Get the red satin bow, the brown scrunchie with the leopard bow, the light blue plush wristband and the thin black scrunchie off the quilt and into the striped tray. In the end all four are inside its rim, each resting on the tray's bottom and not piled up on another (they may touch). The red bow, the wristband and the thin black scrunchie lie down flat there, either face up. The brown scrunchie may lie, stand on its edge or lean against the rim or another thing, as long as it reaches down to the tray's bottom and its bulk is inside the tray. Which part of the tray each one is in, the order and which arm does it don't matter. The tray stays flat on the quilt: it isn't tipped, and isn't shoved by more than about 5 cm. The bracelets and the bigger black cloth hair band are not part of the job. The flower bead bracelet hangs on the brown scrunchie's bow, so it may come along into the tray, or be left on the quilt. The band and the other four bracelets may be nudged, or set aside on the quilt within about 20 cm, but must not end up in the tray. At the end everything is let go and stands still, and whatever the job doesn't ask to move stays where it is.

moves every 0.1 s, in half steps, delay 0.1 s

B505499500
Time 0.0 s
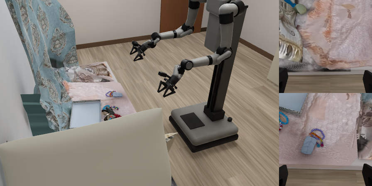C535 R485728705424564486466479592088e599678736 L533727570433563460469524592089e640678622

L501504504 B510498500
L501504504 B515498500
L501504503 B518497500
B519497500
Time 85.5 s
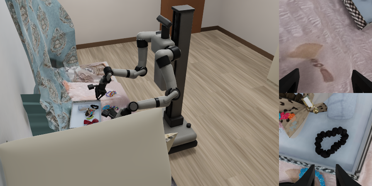C535 R419787649459590483458498591024e505748686 L445786554440576523537500593062e554732579

R521498506
R512516496
R506508494
R506506494
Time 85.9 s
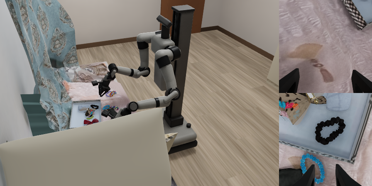C535 R421786650458589482457499590024e509751690 L445786554440576523537500593062e554732579

R506508494
R503506497
R503504497
hold
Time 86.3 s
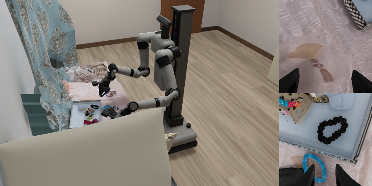C535 R422786650459589480457500590024e509751690 L445786554440576523537500593062e554732579

hold
hold
R500502500501500498540
R500502500501500498540
R499502504502502501540
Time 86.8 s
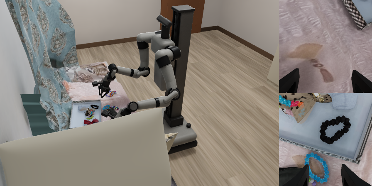C535 R423787648461590479456502590057e509751690 L445786554440576523537500593062e554732579

R496500505504502501523
R499500504502500501512
hold
hold
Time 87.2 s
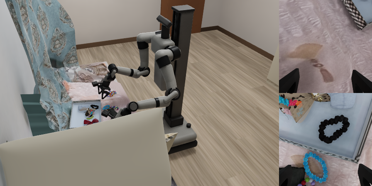C535 R422787649460590480456500590078e509751690 L445786554440576523537500593062e554732579

hold
hold
hold
hold
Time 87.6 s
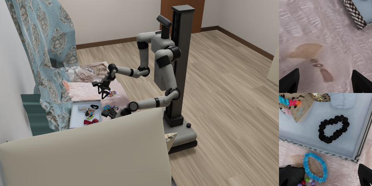C535 R422787649460590481456500590078e509751690 L445786554440576523537500593062e554732579

hold
hold
hold
hold
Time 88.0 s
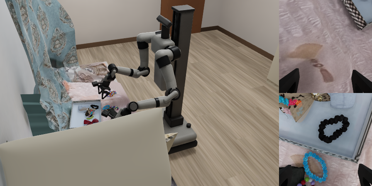C535 R422787649460590481456500590078e509751691 L445786554440576523537500593062e554732579

hold
hold
hold
hold
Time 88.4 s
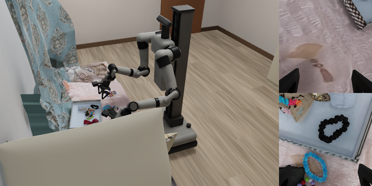C535 R422787649460590481456500590078e509751691 L445786554440576523537500593062e554732579

hold
hold
hold
hold
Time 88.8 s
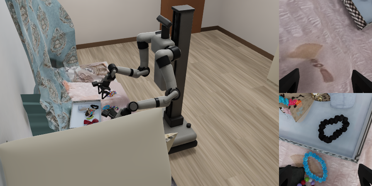C535 R422787649460590481456500590078e509751691 L445786554440576523537500593062e554732579

done
